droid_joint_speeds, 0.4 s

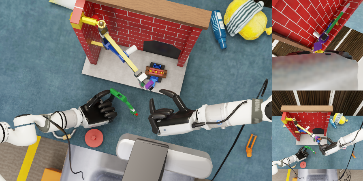R joints 52 -67 79 -71 148 87 -5, 361 -37 391, 72 67 -19, -62 50 -60, 33, tips -13 73 129, -12 128 135, -17 90 80, -35 89 75, -54 94 72. L joints -33 -76 -21 -97 -51 -14 -26, 385 109 151, 93 -31 22, 4 -50 -86, 14, tips 20 76 128, 23 115 133, 24 86 78, 40 87 71, 58 93 65. Camera 195 -17 1360, 17 4 -98, 21 -98 0

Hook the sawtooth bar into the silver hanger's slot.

[0.00, 0.00, 0.00, 0.00, 0.00, 0.00, 0.00, 0.62, 0.000, 0.000, 0.000, 0.000, 0.000, 0.000, 0.000, 0.000, 0.000, 0.000, 0.000, 0.000, 0.000, 0.000, 0.000, -0.28, -0.16, -0.69, -0.20, 0.32, 1.23, 0.33, 1.00, 0.000, 0.000, 0.000, 0.000, 0.000, 0.000, 0.000, 0.000, 0.000, 0.000, 0.000, 0.000, 0.000, 0.000, 0.000]
